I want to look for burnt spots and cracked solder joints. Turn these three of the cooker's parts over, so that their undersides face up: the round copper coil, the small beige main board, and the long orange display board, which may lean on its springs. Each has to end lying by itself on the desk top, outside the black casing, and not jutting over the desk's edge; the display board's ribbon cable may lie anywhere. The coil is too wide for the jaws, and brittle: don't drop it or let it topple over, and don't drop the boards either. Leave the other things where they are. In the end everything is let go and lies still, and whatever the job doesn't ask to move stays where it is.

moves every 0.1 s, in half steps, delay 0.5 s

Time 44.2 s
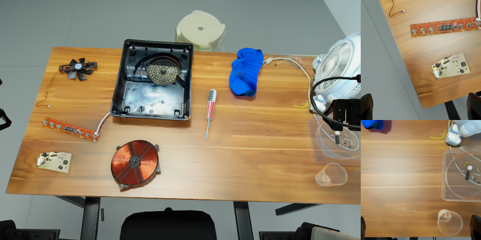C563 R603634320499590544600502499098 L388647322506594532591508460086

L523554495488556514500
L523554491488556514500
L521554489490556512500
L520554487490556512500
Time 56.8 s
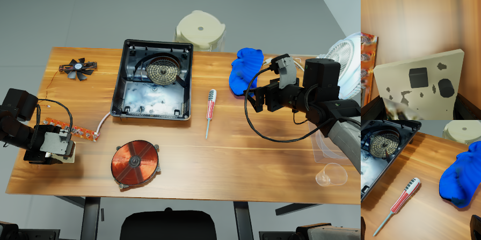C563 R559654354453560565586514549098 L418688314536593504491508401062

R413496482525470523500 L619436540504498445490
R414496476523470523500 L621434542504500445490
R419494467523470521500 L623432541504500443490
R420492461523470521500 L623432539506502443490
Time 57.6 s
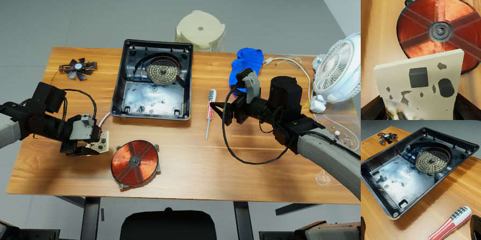C563 R532661348427539556565515574098 L447683320568573501497504400062

R439490438519468522500 L604438508502508443490
R442488433519468522500 L595438503504510443490
R446486431519470522500 L585436498506510445490
R451488424519470520500 L578432493507510447490
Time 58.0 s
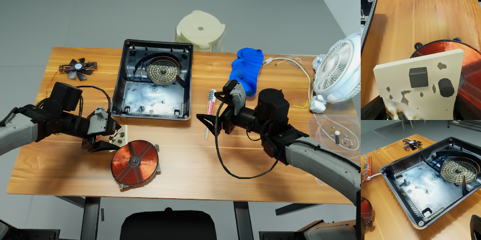C563 R522662342418530549554513583098 L461681324580560500499502400062

R455488422519470520500 L569428486509512448490
R459488423517470520500 L562424483511512450490
R461488423517472520500 L551424473511514450490
R461488421515472518500 L541422464511514452490
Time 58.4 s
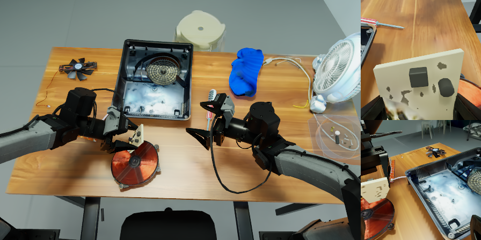C563 R514664332410520538541510591098 L473682324590544498499497400062

R455486436514478516500 L536422457511516452490
R449486455510482515500 L532420453511516452490
R447488481508490511500 L529422462514514456490
R447488499505496507500 L522426469515512462490
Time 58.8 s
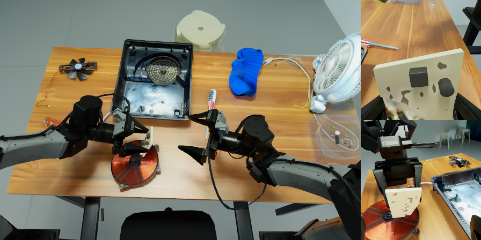C563 R507664320404511526527506596098 L481681321595529495497493400062

R459478510505500507500 L516428482518508469490
R463478513505502507500 L510434488519506475490
R467488513503504506500 L509444491517506479490
R465492511 L507452491516506482490
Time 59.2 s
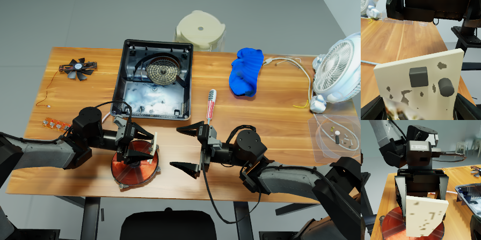C563 R499665310401505514514503599098 L486679315598515491492490401062

R469492510 L507456491516506484490
R473490510 L507462493514504486490
R475492512 L506470497513502490490
R479494509 L504478501509500493490
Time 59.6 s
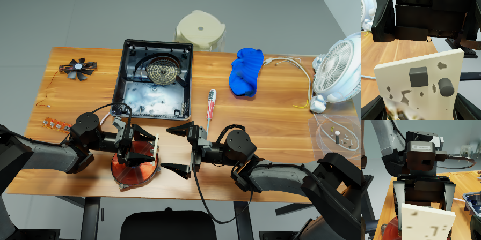C563 R493664310401503512512501599098 L487676313599507489490491401062

R479496509 L503484504507500495490
R479496509 L501488504506498497490
R483498506 L501490504
R487498506 L501492504
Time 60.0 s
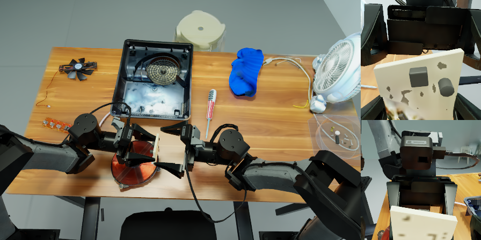C563 R489663311401502512512500599098 L488673312599503487487494401062

R491500505 L501494504
R493500505 L501494504
R493500505 L501494504
R493498505 L501494504
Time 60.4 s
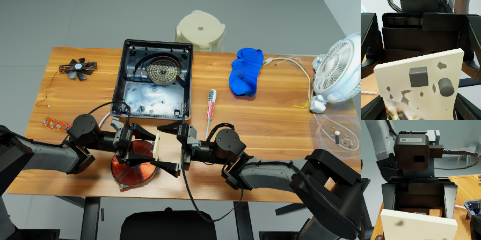C563 R487663311401502513513500599098 L488671311599501486486497401062

R493498505 L501496504
R494498503
hold
hold
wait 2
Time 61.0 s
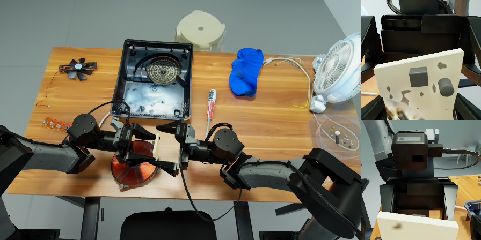C563 R486663312401501513513500599098 L488670312599501486486498401062

hold
R500500500500500498460 L500498500
R500500502500500498460
R500500502500500500460
